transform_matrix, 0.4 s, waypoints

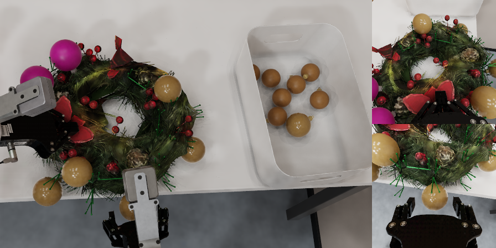R 444 -65 61, 64 5 -77, 14 -99 5, 66. L 584 33 91, 23 -79 -57, -97 -26 -3, 1. Camera 294 -4 855, 36 -18 -92, -7 -98 17
right matrix: 0.756 0.144 0.638 0.444 0.146 -0.988 0.051 -0.065 0.638 0.055 -0.768 0.061; gripper: 0.066
left matrix: 0.121 -0.966 0.227 0.584 -0.558 -0.255 -0.790 0.033 0.821 -0.031 -0.570 0.091; gripper: 0.001

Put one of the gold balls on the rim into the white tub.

right matrix: 0.753 0.148 0.642 0.460 0.154 -0.987 0.047 -0.066 0.640 0.063 -0.765 0.044; gripper: 0.064
left matrix: 0.161 -0.964 0.210 0.576 -0.584 -0.265 -0.768 0.045 0.796 0.001 -0.605 0.069; gripper: 0.003
